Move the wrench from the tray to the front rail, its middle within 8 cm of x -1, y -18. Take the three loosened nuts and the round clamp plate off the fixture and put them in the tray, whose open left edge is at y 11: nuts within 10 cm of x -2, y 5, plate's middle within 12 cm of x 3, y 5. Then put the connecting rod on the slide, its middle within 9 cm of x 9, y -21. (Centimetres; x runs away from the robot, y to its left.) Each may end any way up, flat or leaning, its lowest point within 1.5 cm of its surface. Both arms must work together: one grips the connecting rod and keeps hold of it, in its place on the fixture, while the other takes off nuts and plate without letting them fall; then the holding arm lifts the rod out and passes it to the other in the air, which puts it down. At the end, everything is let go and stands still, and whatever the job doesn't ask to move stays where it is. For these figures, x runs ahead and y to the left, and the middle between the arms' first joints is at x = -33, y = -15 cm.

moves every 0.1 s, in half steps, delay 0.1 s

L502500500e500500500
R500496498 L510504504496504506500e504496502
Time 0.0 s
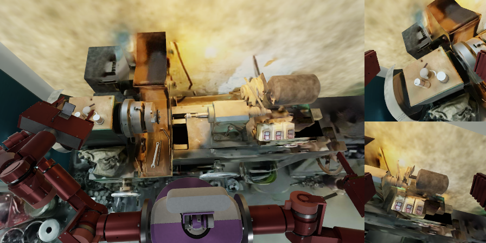C568 R632650289493533594596477515092e699690226 L414655328497560580587541472092e355669293

R500496498 L518508503494510510500e508492504
R500496498 L526510503492514514500e510490506
L532514505491516520500e514484506
L538518505489520522500e518480505
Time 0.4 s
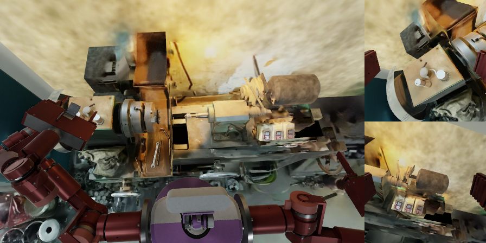C568 R632651289493533594596477515092e699690227 L417656328497563577580547464092e356668293

L544520502487524526500e520478505
L548524502485526531500e522474505
L550528500483528531500e524472505
L552532498481532533500e526472505
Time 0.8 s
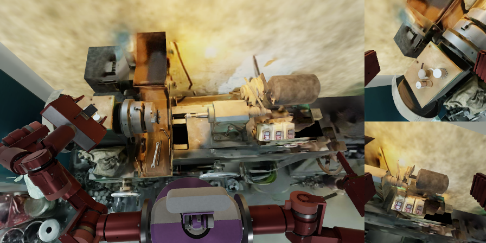C568 R632651289493533594596477515092e699690227 L426661328497570571561558445092e360662294

L554534496481536535500e530468505
L556536494479536537500e532466503
L556540492477538537500e536462503
L554542490475540537500e536462501
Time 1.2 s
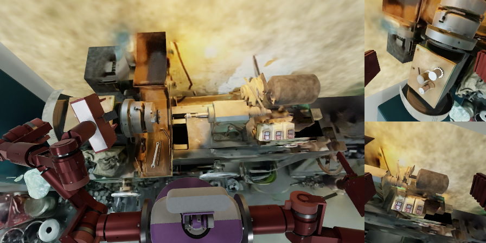C568 R632651289493533594596477515092e699690227 L438668327495579561526560424092e366655294

L552544488473540535500e540462501
L549544484473540535500e542462499
L547546482471542533500e544460496
L545546480469542531500e544460494
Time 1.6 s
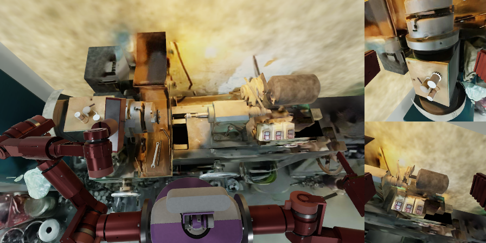C568 R632651289493533594596477515092e699690227 L448678324489588546484544412092e374647294

L541546481469540529500e546460492
L539546481471540527500e548462492
L537544481469538523500e548462490
L535542479469536521500e550464488
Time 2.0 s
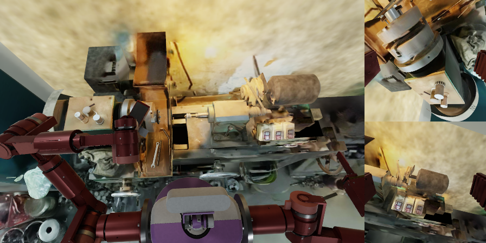C568 R632651289493533594596477515092e699690227 L457688319482594529449517415092e384639292

L531540481469534517500e550466488
L531538483468534513500e550466486
L529536485470532511500e549468484
L527534485472530509500e551470484
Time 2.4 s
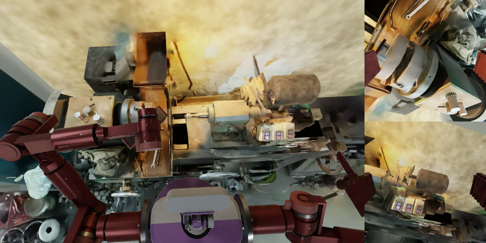C568 R632651289493533594596477515092e699690227 L463696315476596512427490432092e394631289

L528530489474528507500e549472484
L526528493476524503500e549474482
L526526495478522501500e545476482
L524524499480522499500e545480482
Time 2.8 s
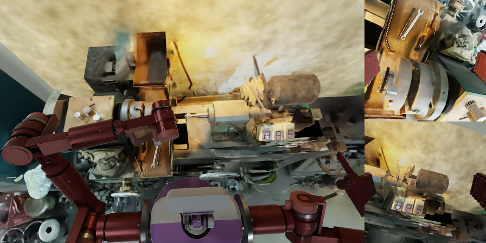C568 R632651289493533594596477515092e699690227 L469702312474596499415476452092e403626285

L524522501482520497500e543482482
L522520503484518497500e541484485
L520518507486516494500e541486485
L520516509488514494500e537486485
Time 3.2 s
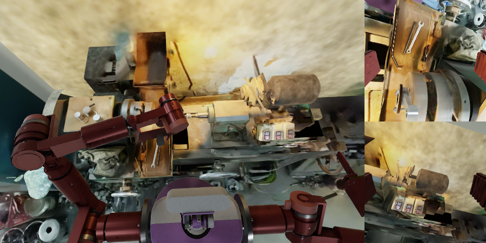C568 R632651289493533594596477515092e699690227 L473707312475596489408473470092e412622281

L518514511492512494500e536490487
L516512511494512494500e530490487
L514510512494510494500e528492489
L512508512496508494500e526494489
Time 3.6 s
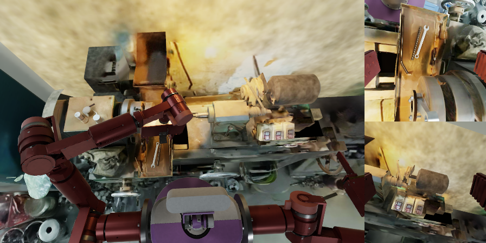C568 R632651289493533594596477515092e699690227 L477709314479597485405476481092e418619278

L508506512498506496500e520496491
L506506510498506498500e518498495
L506504508e514498498
L504502506500502498500e510500498
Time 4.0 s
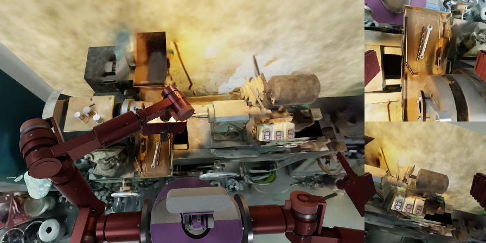C568 R632651289493533594596477515092e699690227 L479710316481597484403479487092e422618276

L502502504e504500498
L502502504
L502504502
hold
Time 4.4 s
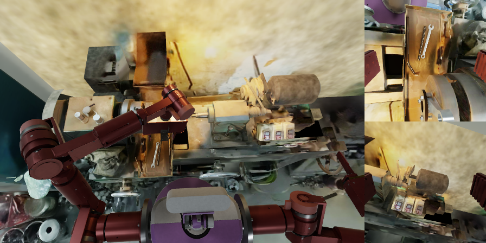C568 R632651289493533594596477515092e699690227 L479710316482597484403480488092e423618276

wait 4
L494522502500500500489
L490546504500500500489
L484578507500500500473e470532553
L478602509500500500475e460544569
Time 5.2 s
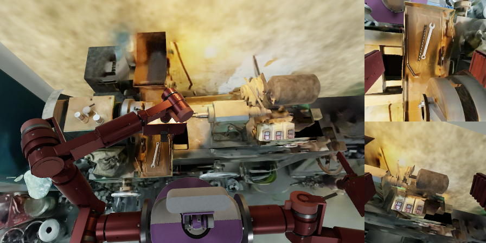C568 R632651289493533594596477515092e699690227 L478718317482597484403479487075e422620278

L474612507498500500473
L470614507498500500479
L466592507498500500491e474540549
L468572505e467540543
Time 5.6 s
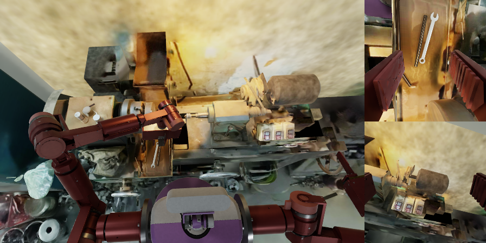C568 R632651289493533594596477515092e699690227 L472740319482597484403479487042e417627290

L478550501
L486532498
L494516498
hold
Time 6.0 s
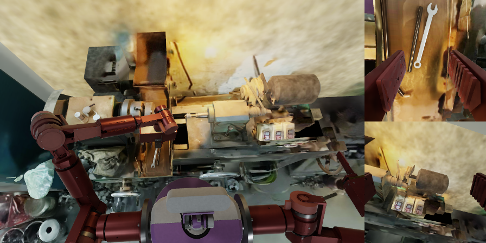C568 R632651289493533594596477515092e699690227 L468750320482597483403480487040e413632295

hold
hold
L498516500
L494534498
L490556496
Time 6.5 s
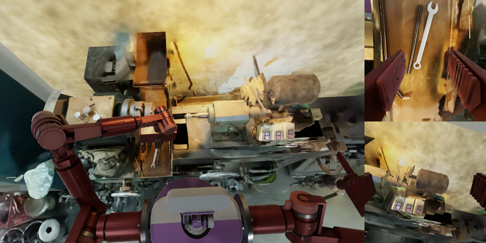C568 R632651289493533594596477515092e699690227 L468753320482597483403480487040e413633296

L490572494
L490568492500500500495
L490558492500500500495
L492542494
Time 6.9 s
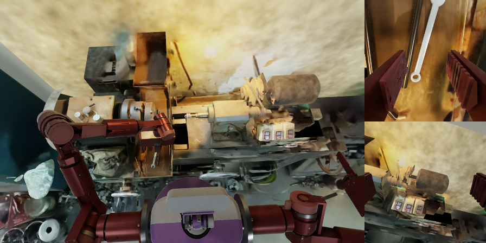C568 R632651289493533594596477515092e699690227 L465766319482597484403480487037e415636300

L494528496
L498514498
hold
hold
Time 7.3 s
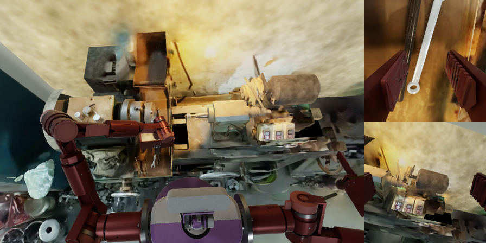C568 R632651289493533594596477515092e699690227 L464771318482597483403480487036e416638302

hold
L496508494500500502464
L494516490500500502464
L494518490500502500486
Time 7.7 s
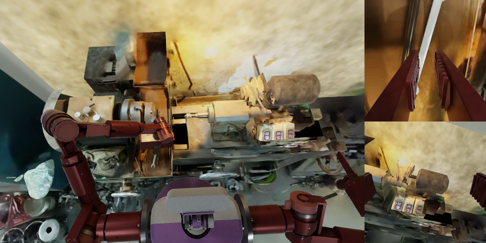C568 R632651289493533594596477515092e699690227 L464773317482597484403479487007e416639302

L496518492
L498514494
L498512496
L498508500
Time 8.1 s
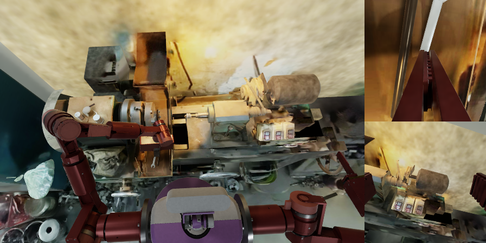C568 R632651289493533594596477515092e699690227 L463776316482597484403480488000e417639303

L498506500
hold
hold
hold
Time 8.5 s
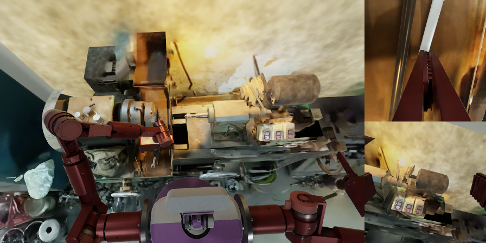C568 R632651289493533594596477515092e699690227 L463777316482597484403480488000e417640303

hold
L498500494
L496502490
L496502492
L496502494
L496502492
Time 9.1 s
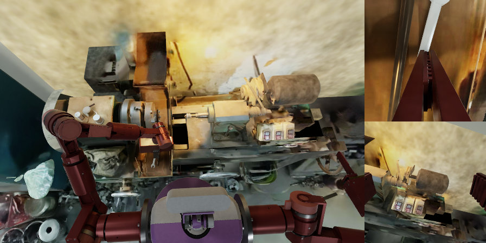C568 R632651289493533594596477515092e699690227 L463778314482597484403480488000e417639303

L498502492
L496500492
L496500494
L498500494
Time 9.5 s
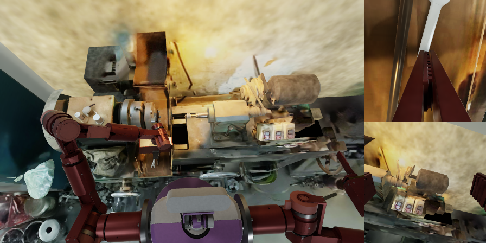C568 R632651289493533594596477515092e699690227 L462778313482597485403480488000e417639302

L496500494
L496500494
L498498494
L498498494
